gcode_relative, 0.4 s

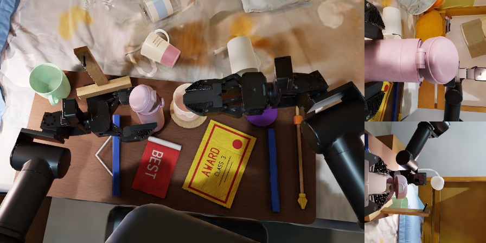R 383 29 291, -13 98 -15, 99 13 0, 0. L 383 119 173, 28 -96 -4, -96 -28 0, 65. Camera 164 24 925, 26 3 -97, 10 -99 0

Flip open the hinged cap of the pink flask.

T1 G91 G1 X5.3 Y20.3 Z-9.9 A1.7 B0.4 C-0.1 S0.0
T2 G91 G1 X0.4 Y0.6 Z-2.2 A0.0 B0.0 C0.0 S23.5
